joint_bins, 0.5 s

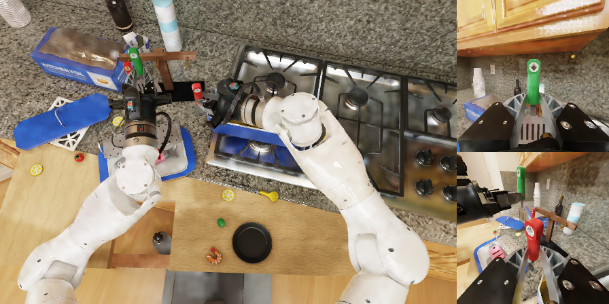R joints -16 -51 28 -82 63 36 29, 595 38 216, 43 81 -40, 88 -47 -1, 20. L joints 52 -55 -52 -114 -52 25 60, 630 191 277, 99 16 5, 16 -99 1, 20. Camera 174 -56 849, 40 2 -92, 5 -100 0

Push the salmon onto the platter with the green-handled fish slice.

128 128 128 128 128 128 128 21 148 124 139 152 155 92 108 23
